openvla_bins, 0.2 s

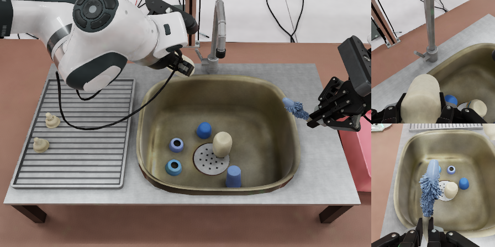R 282 -7 677, -57 46 68, 0 -82 57, 12. L -19 -150 782, 34 4 94, 80 52 -31, 51. Camera 873, 0 -56 -83

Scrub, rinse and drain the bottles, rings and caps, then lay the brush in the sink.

128 128 128 128 128 128 0 85 121 131 106 113 136 35
